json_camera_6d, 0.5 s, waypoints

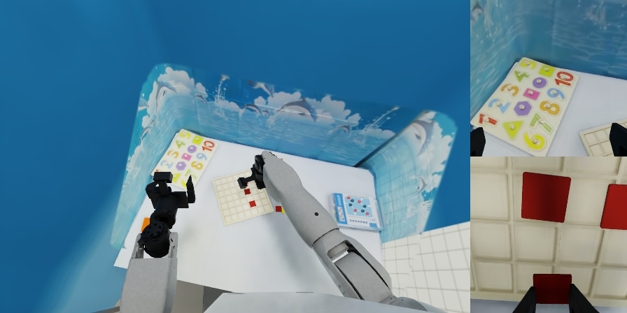R 114 128 952, 1 52 85, -33 -80 50, 23. L -189 74 674, -1 -60 80, 100 -1 1, 89. Base. Head 0 60. Camera 913, -1 -50 -87
{"right": {"position": [0.114, 0.128, 0.952], "rotation": [-0.942, 0.291, -0.164, -0.334, -0.802, 0.496], "gripper": 0.023}, "left": {"position": [-0.189, 0.074, 0.674], "rotation": [-0.004, -0.800, -0.599, 1.000, -0.009, 0.006], "gripper": 0.089}, "base": [0.000, 0.000, 0.000], "head": [0.000, 1.041]}

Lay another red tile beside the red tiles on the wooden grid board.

{"right": {"position": [0.101, 0.123, 0.961], "rotation": [-0.957, 0.254, -0.138, -0.289, -0.818, 0.497], "gripper": 0.020}, "left": {"position": [-0.189, 0.074, 0.674], "rotation": [-0.004, -0.800, -0.600, 1.000, -0.009, 0.006], "gripper": 0.089}, "base": [0.000, 0.000, 0.000], "head": [0.000, 1.041]}
